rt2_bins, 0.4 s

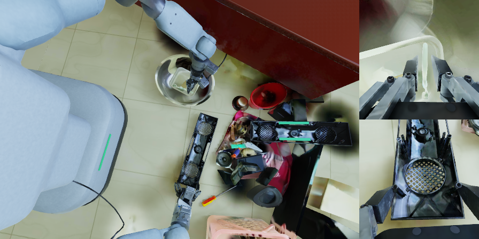R 431 -39 51, 5 70 -71, 100 -8 -1, 86. L 329 416 50, -9 -35 -93, -42 -83 36, 19. Camera 357 65 1002, -5 19 -98, 97 23 0

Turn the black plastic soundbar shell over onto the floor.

0 126 129 137 128 123 130 79 127 127 134 128 128 128 206
